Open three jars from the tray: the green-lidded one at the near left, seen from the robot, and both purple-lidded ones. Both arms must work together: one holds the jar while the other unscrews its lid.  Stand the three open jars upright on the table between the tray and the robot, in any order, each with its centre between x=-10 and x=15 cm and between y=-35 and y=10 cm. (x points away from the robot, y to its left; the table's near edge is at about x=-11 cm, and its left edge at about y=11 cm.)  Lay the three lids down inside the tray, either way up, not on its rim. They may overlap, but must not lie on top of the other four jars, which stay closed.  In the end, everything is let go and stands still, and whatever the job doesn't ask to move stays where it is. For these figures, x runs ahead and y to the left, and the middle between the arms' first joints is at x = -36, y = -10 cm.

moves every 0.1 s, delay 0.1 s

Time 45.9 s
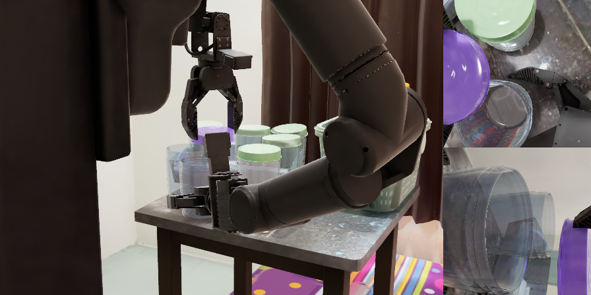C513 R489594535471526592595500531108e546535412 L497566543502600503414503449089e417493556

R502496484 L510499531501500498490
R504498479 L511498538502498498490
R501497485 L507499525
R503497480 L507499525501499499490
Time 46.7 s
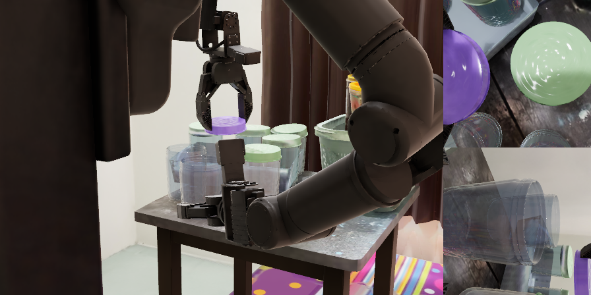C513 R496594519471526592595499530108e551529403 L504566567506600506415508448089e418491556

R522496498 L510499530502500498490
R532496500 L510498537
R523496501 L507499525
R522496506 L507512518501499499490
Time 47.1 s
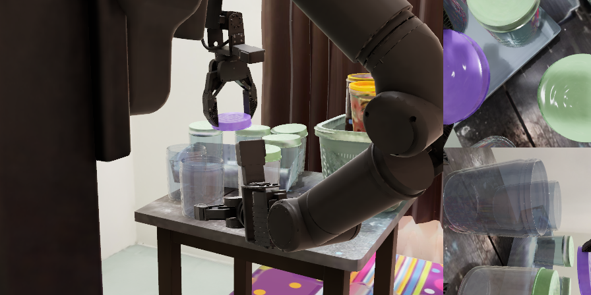C513 R505594518470526592595500531108e555526402 L508565578507599508415510448089e421490556

R526496510 L508526515
R534496512 L505533514501500500490
R529496514 L503536510
R525496517 L502538505
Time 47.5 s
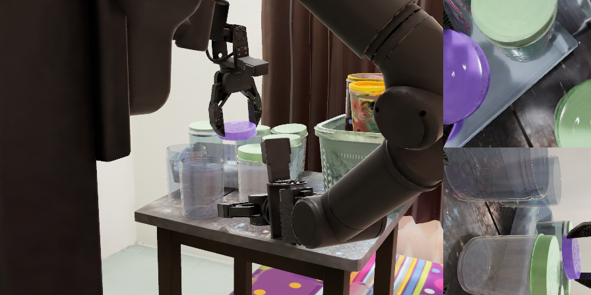C513 R516594521470526592595501531108e558524403 L511574585510599510415514448089e425493555

R518495516e500502503 L501532501
R513495517e498504504 L500529501
R509497517 L501528503
R505497512 L499520501
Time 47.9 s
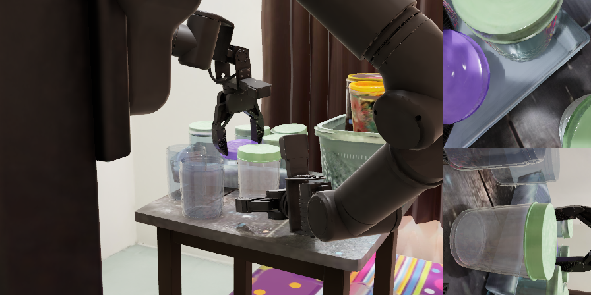C513 R524594528470526592595500531108e558524405 L513586586510599510415514448089e429497553

R503495511 L499516500
R501497511 L501517501
R500496509 L499513500
R499496508 L498511500
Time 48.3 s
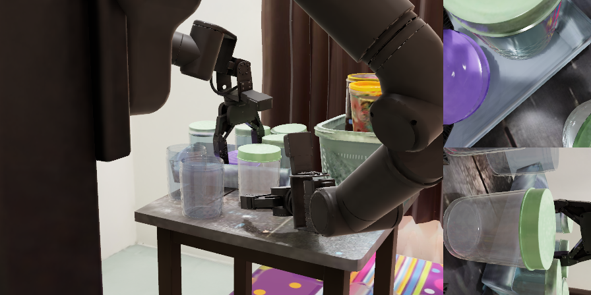C513 R526593532471526592595500531108e558525408 L514592587509599510415513448089e432500551

R499497508 L500512501
R499497506 L499510500
R498497503 L498508499
R497497501 L499508500
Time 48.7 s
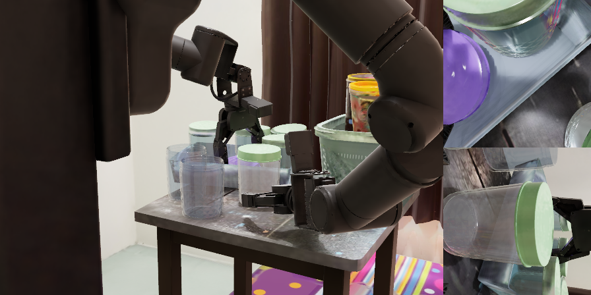C513 R526593534471526592595500531108e558526409 L514595587509599510415513448089e434501550

R497497501 L499508499
R497497501 L499507500
R497497501 L500508500
R497497501 L500509500
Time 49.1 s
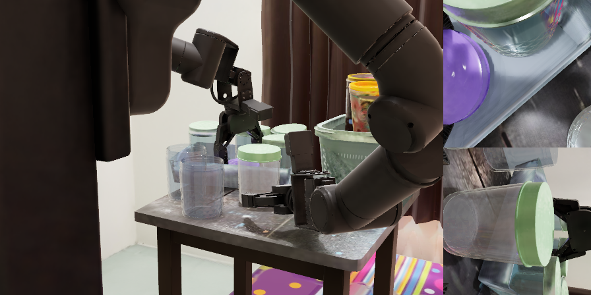C513 R526593534471526592595500531108e558526409 L514598588509599510415513448089e435502549

R497497501 L499510499
R498497501 L498506500
R498498501 L498504499
R498498500 L499502499
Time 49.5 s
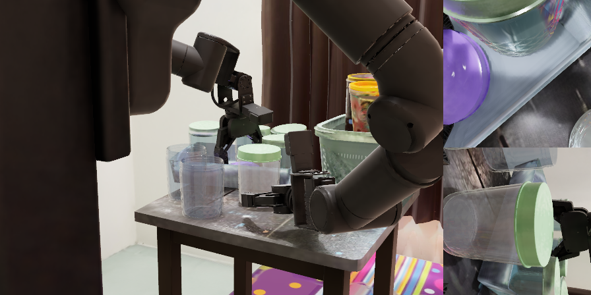C513 R526593534470526592595500531108e558526409 L514600588509599510415513448089e436503548

R499498500 L499502499
L499502499
L499502499
L499502499
L499502499
L499502499
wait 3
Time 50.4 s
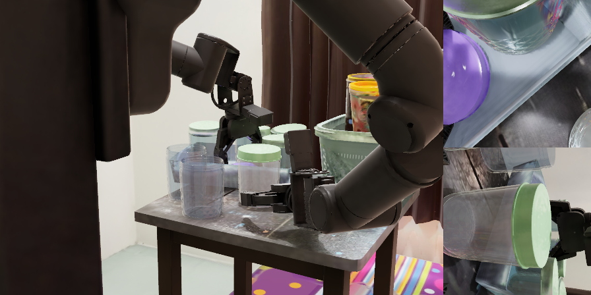C513 R526593534470526592595500531108e558526409 L514600588509599510415513448089e436503548

hold
L500499500500500500514
L499498500500500500510
L498484499500500500508
L496471498
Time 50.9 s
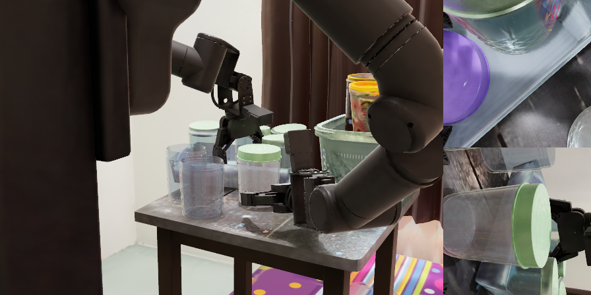C513 R526593534470526592595500531108e558526409 L514600587508599510415512448097e435503549

L497454498
L496444496
L498444497501504498500
L498450497500507499500
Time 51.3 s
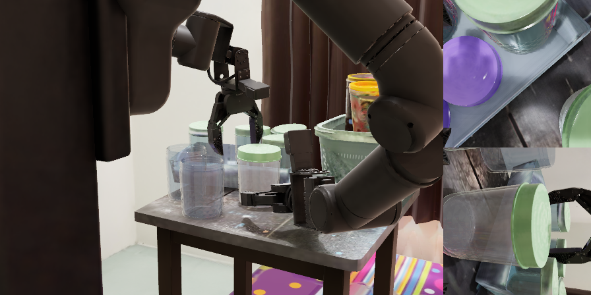C513 R526593534470526592595500531108e558526409 L511583585508599510415512449098e427496553

L499464493500512500500
L502473490501517501500
L503484485501519502500
L505490482501519501500e500497501
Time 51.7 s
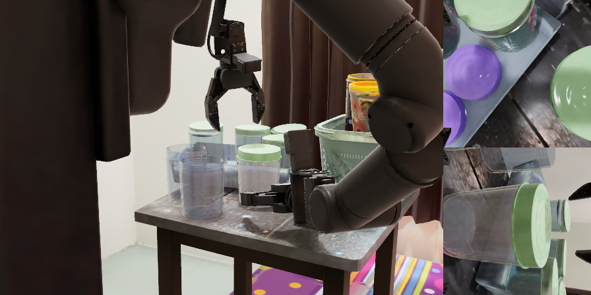C513 R526593534470526592595500531108e558526409 L511570581509599508406511467098e423490556

L505496479500519502500e502500500
L506498478499519502500
L507499478500519502500
L506499480501518502500
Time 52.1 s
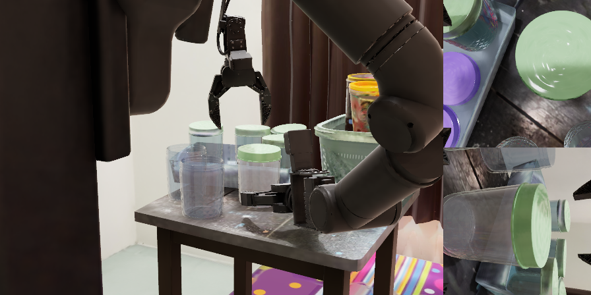C513 R526593534470526592595500531108e558526409 L513568572508600505400508495098e424489556

L506499480500518501500
L506499480500519501500
L506499481501519502500
L507498480501519502500
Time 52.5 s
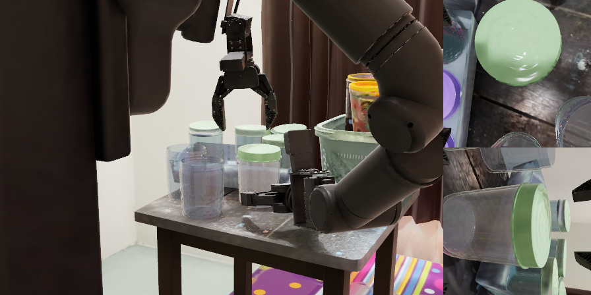C513 R526593534470526592595500531108e558526409 L516569562507600503403506523098e428487556

L507498480501518502500
L507499480501518502500
L507499479500519501500
L507499481500518501500
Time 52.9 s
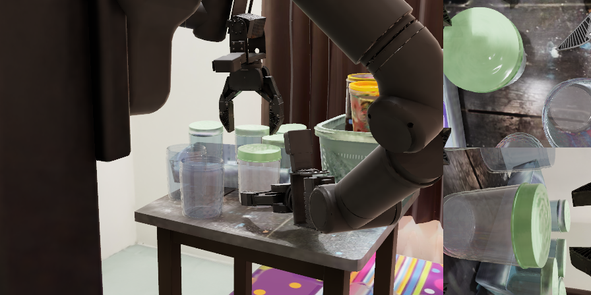C513 R526593534470526592595500531108e558526409 L518569553505600501413503549098e435486555

L504499491501510501500e510502496
L504502492501509501500e510504496
L503506489500512501500
L504505488500512501500
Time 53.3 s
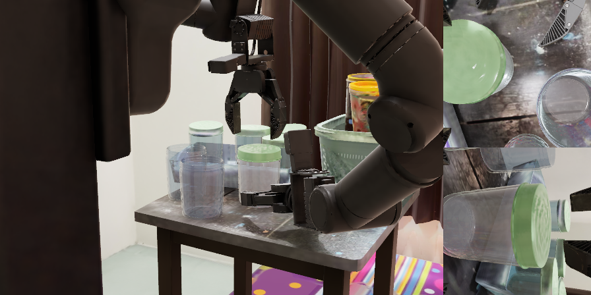C513 R526593534470526592595500531108e558526409 L520569547503600501424502565098e440486554

L502506494500511501500
L502506498500511501500
L501506499501510501500
L501503500501507501500
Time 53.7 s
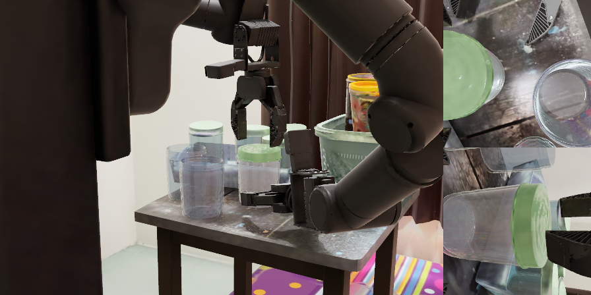C513 R526593534470526592595500531108e558526409 L521572544502600500436501577098e445486551

L501504500500509501500
L501505502500513501500
L500504502501512501500
L501501503501505501500
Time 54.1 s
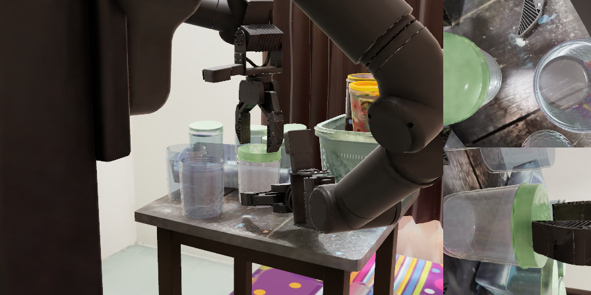C513 R526593534470526592595500531108e558526409 L521575543501600500449501586098e450485549

L501499502
hold
hold
hold
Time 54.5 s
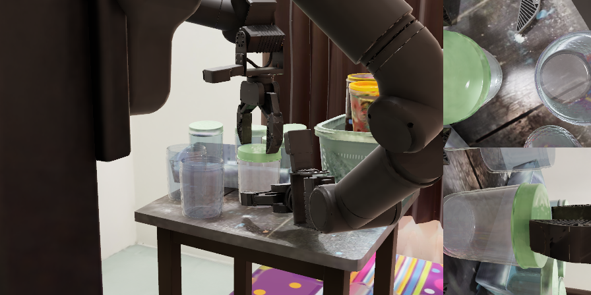C513 R526593534470526592595500531108e558526410 L521575544500600500451500587098e452485548

R496500510 L501501501500500500510
R493500519 L500503501500500500510
R492499525 L500504501500500500508
R493500524 L499505500
R494500518 L499504500
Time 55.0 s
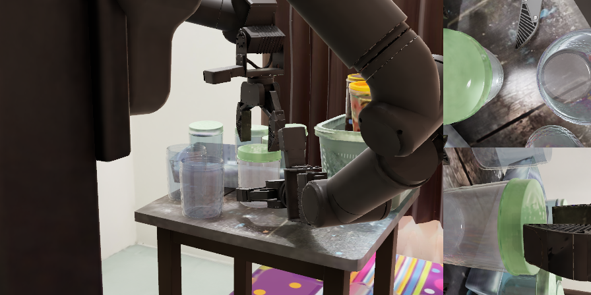C513 R523592541470525592595500531108e556528414 L521576544500600500451500587108e452485548

R495500515 L499504499
R496501513 L500504500
R496500511 L500504500
R497501509 L500503500
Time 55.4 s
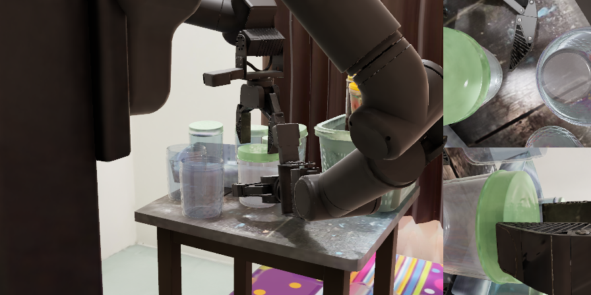C513 R522592547470525592595500531108e555530418 L521577544500600500451500587108e452486548

R498502508
R498501507
R497501507
R497501507 Le497506500
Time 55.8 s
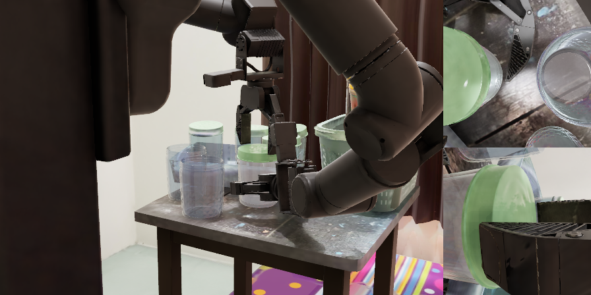C513 R521592550470525592595500531108e554531420 L521577544500600500451500587108e452486548

R498502506 Le497506500
R499502503
hold
hold
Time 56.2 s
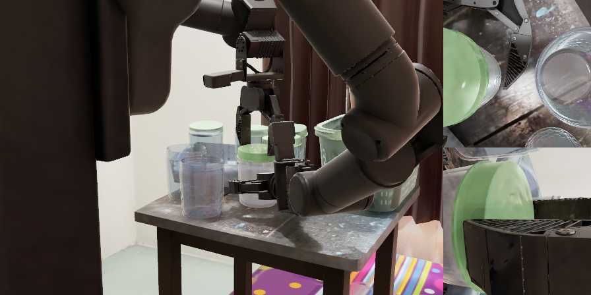C513 R520592552470525592595500531108e553531421 L521578544500600500451500587108e452487548

hold
R499501500500500499460 L500499500500500500462
R500501500500500499460 L500500500500500500462
R500500500500500500460 L500500500500500499467
R500500500500500500477 L500500500500500500483
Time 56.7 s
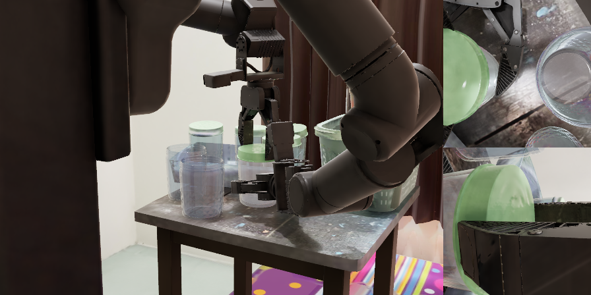C513 R520592552470525592595499531083e553531422 L521578544500600500451500587089e452488548

R501500501500500500481 L499500500500500500482
R501500501500500500481 L499500500500500500482
R501500501500500500481
R501498500 L500499499500493500490
R500497500 L500497499500485500490
R501498500 L500498499500477500490
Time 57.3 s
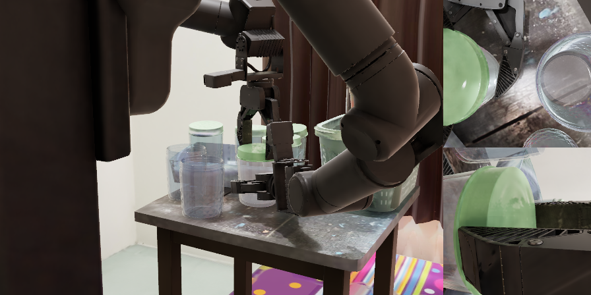C513 R519592552469526592595500532082e553531422 L521577544500600501445499584089e450488548

L501499499500472499490
L501500498499470499490
L500500498499470500490
L500499498500471500490
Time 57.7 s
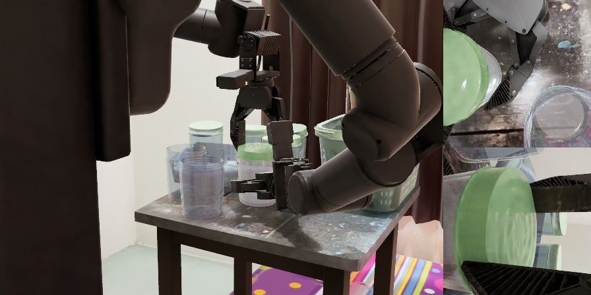C513 R519592552470526592595500531082e553531422 L521577544500600501416499554089e442493551

L500499498500471499490
L500500498499471499490
L500500499499471500490
L500500499500471500490
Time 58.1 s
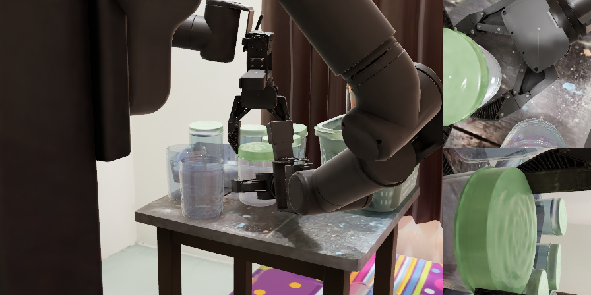C513 R519592552470526592595500531082e553531421 L521577544500600500401500514089e437499550

L500500499500471500490
L500500499500470500490
L500500499500470500490
L500500498500471500490
